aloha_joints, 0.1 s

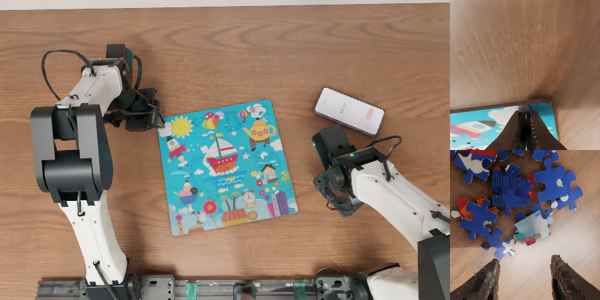R joints 19 86 40 -45 10 69, 207 -216 44, 3 -18 -98, -78 -62 9, 41. L joints 2 128 89 -53 22 -83, 401 208 20, -2 -36 -93, 100 -7 0, 0. Camera 27 30 890, 33 1 -95, 0 -100 -2
[0.027, 2.240, 1.546, -0.922, 0.380, -1.455, 0.00, 0.327, 1.498, 0.697, -0.792, 0.176, 1.199, 0.44]

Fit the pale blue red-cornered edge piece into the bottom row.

[0.023, 2.256, 1.530, -0.923, 0.362, -1.451, 0.00, 0.271, 1.490, 0.679, -0.757, 0.192, 1.291, 0.45]
